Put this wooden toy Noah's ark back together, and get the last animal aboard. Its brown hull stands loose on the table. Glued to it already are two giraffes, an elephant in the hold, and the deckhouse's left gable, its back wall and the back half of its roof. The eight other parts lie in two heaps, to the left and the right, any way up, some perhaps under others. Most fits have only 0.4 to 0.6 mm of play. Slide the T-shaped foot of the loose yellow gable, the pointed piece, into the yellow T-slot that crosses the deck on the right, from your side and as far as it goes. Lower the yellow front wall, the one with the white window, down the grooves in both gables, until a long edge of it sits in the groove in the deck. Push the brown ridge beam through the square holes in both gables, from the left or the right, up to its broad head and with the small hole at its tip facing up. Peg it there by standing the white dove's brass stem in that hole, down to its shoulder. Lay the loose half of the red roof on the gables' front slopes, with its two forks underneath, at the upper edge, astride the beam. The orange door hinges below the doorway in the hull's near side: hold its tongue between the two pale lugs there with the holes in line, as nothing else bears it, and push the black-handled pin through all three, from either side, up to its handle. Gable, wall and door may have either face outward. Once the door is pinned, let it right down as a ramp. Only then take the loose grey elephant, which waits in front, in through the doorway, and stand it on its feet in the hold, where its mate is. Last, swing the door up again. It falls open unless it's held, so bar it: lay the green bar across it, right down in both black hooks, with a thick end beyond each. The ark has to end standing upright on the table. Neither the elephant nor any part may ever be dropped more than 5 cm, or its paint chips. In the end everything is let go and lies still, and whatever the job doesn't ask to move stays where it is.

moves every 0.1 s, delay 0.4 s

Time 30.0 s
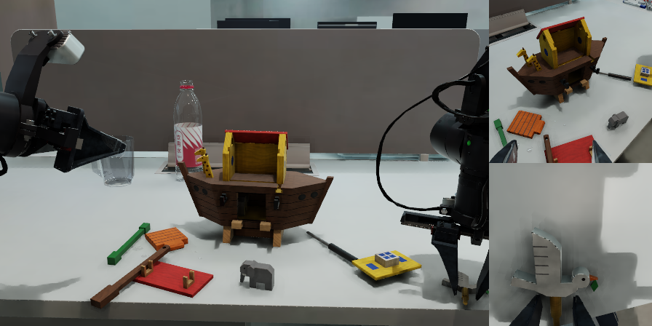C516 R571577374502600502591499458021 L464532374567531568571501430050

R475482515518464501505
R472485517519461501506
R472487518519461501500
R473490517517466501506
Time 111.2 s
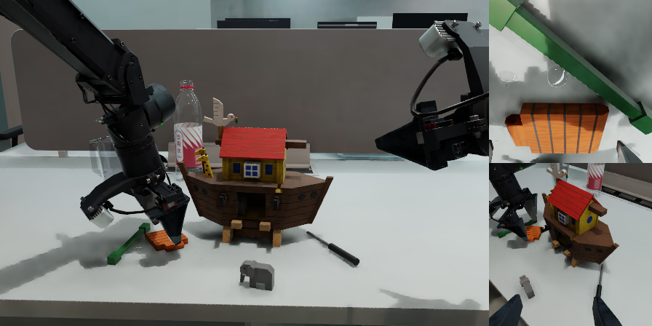C516 R542526368442529576579500561049 L471576413521597515448498585084

L501505501499500500460
L501503501500501500460
L501502500500501500460
L501502500500500500460
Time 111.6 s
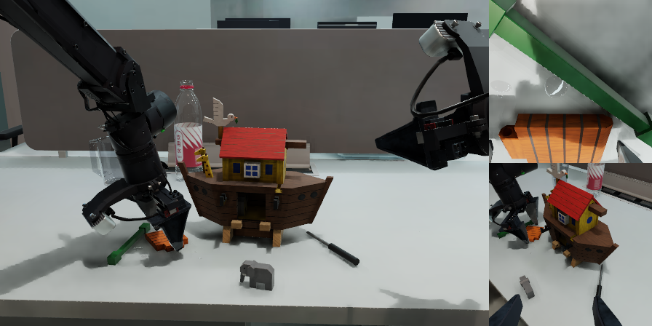C516 R542526368442529576579500561049 L472578414521597514448498585078

L501502500500500500460
L501502500
hold
hold
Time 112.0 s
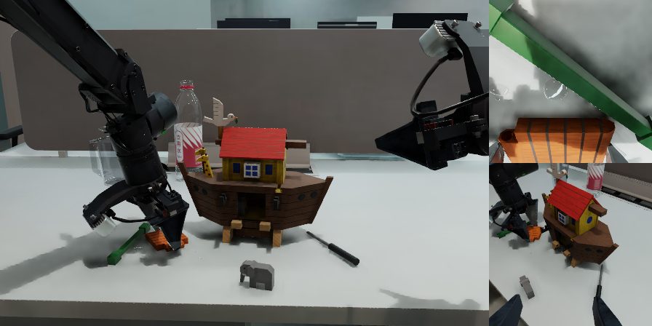C516 R542526368442529576579500561049 L472579414521597514448499585068

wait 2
L500495500
L500488500
L500480495
L498474491
L497478478
L496486467
L497491469
L497494472
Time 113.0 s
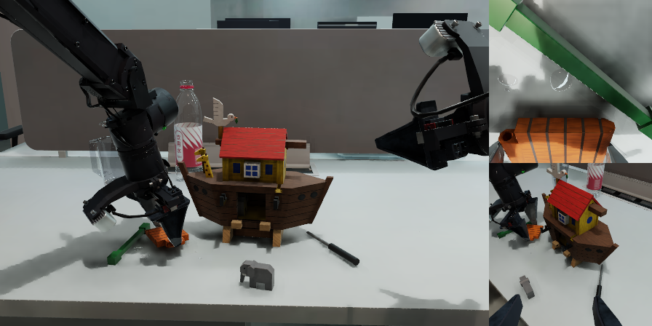C516 R542526368442529576579500561049 L472576413521597514448499586068

L496498469
L496500466
L498498480
L499499484
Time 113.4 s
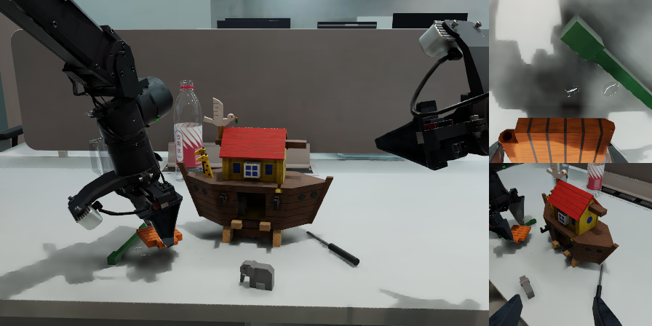C516 R542526368442529576579500561049 L471572402520597513449499586068

L498501483
L498501481
L498499487
L499502492
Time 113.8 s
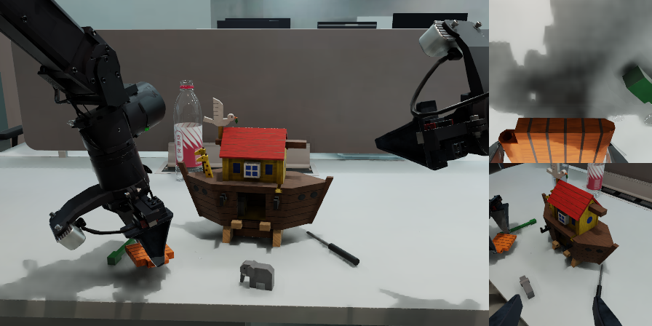C516 R542526368442529576579499561049 L470573390520597513449499586068

L499504494
L499504495
L499502497
L499501498
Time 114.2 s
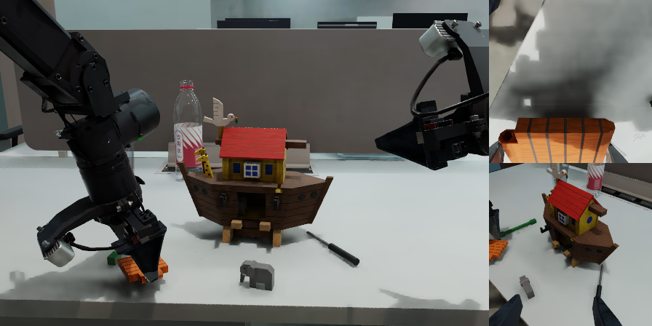C516 R542526368442529576579499561049 L469575383520597514449499586068

L499502500
L499503501
L499503501
hold
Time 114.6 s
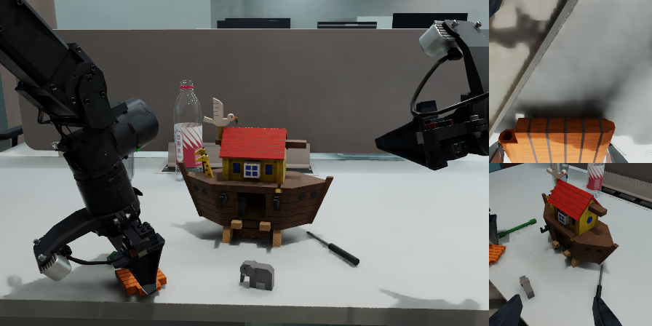C516 R542526368442529576579499561049 L469578381520597514449499586068

hold
hold
hold
R500508504499501499496 L499500501499499500515
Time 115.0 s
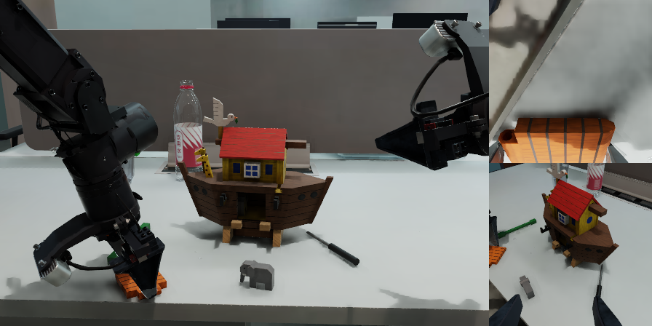C516 R542526368442529576579499561049 L469579381521597514449498586068

R500516509 L499500501500499500515
R501528516497505498492 L499495499500500500513
R500534521497507497494 L499489498
R501540526495510495492 L497484498500503500500
R501543529495511495494 L495482498500505501500
R501544530495511495492 L496486498501515503494
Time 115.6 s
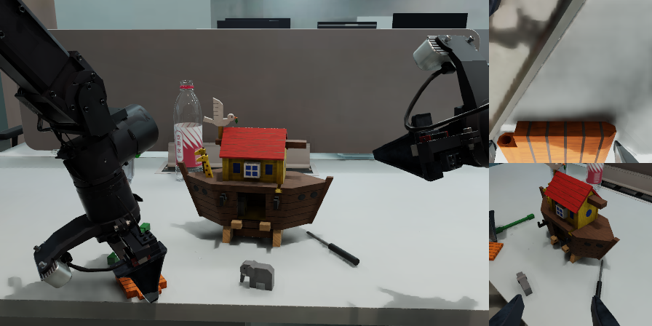C516 R541531370443532576580500560046 L469579381521597514449498586081

R501542530495511495494 L498491497502525504494
R500533526497510496492 L498493497504537505494
R500527523499508498494 L498494497504545506500
R499519520501505499500 L498494498504549506495
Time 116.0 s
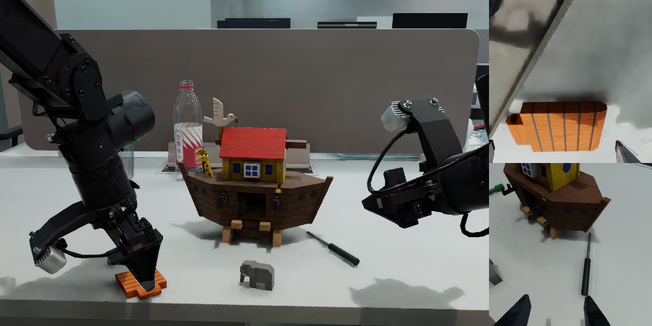C516 R542547378453542577585500552037 L468575381521597515450497587082

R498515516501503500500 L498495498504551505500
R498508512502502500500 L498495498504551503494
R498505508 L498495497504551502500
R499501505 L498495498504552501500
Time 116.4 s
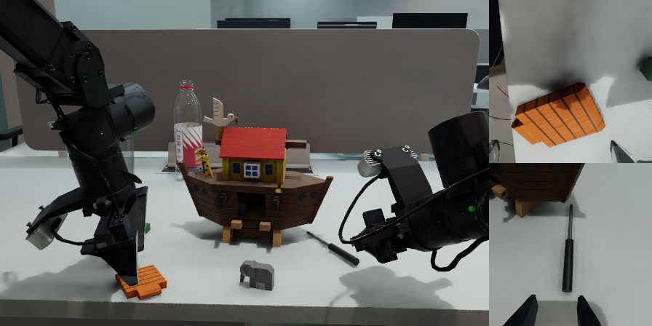C516 R542565388464552578590498543027 L468572380520597510497490599075

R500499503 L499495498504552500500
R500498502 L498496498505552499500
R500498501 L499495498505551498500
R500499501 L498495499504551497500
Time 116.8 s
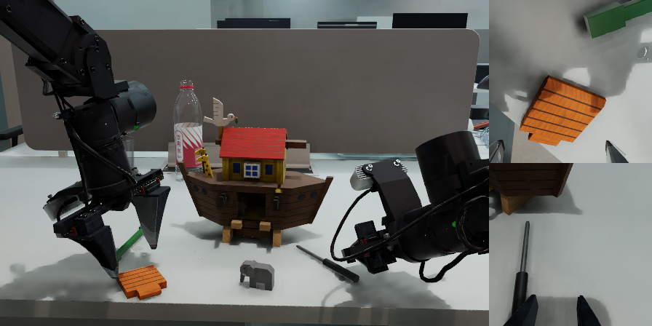C516 R541570391466552578591498541027 L468571379520598504550486586069

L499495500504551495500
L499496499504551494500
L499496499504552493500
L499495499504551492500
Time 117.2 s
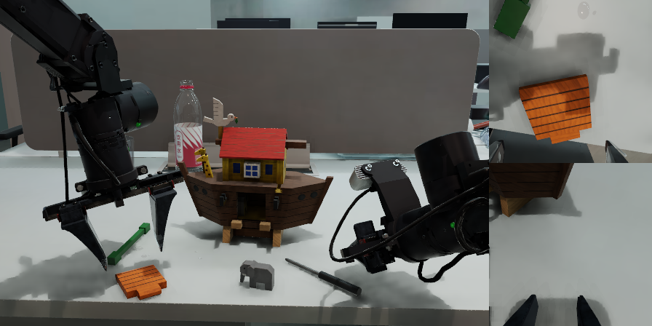C516 R541570391466551579591498541027 L467570378521598495593481530068

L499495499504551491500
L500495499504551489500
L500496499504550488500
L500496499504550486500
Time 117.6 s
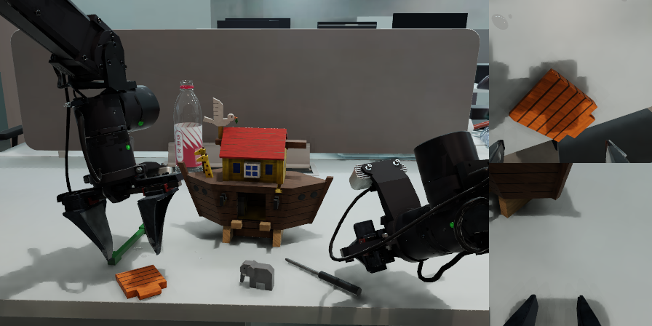C516 R541569391466551579591498541027 L466570378522597486591474468068

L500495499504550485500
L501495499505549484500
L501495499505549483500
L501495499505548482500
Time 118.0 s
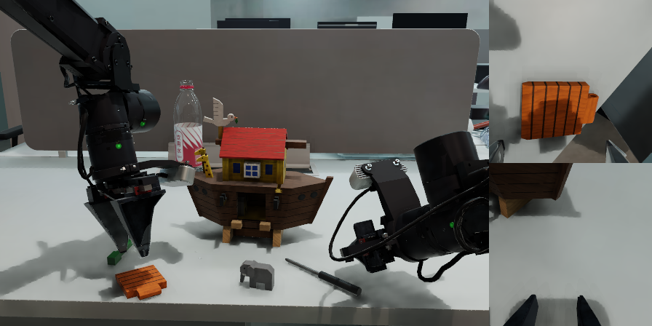C516 R541569391466551579591498541027 L464570380523595477551468420068

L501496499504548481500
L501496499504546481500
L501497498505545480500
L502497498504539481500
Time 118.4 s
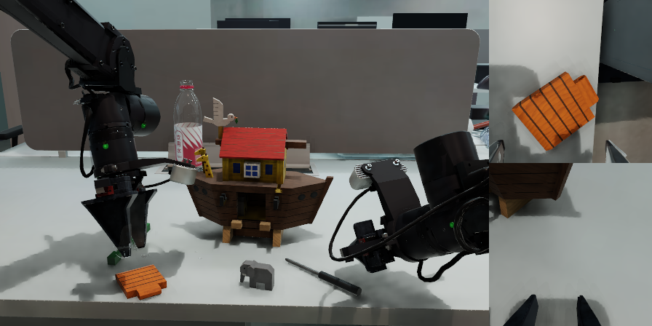C516 R541569391466551579591498541027 L463570382523592469490471405068

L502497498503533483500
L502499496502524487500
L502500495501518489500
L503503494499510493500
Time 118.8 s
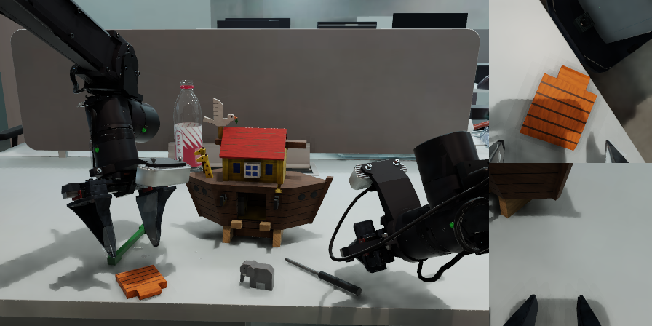C516 R541569391466551579591498541027 L463571384523589461435485426068

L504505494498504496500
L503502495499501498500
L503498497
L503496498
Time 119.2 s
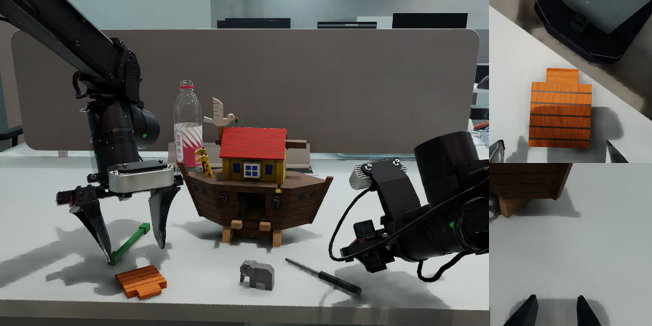C516 R541569391466551579591497541027 L464572384523588458415497448068

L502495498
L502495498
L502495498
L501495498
